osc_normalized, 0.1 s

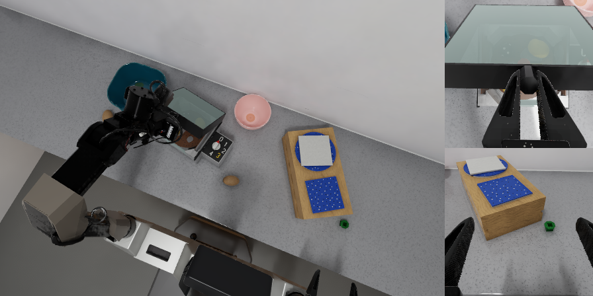R 131 -337 205, 99 4 -11, 4 -100 -1, 100. L 384 272 277, 64 -13 -76, -19 -98 0, 16. Camera 204 38 907, 22 9 -97, 38 -92 0

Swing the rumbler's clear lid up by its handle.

[0.000, 0.000, 0.000, 0.000, 0.000, 0.000, -1.00, 0.075, -0.015, 0.033, -0.011, -0.048, 0.008, 1.00]
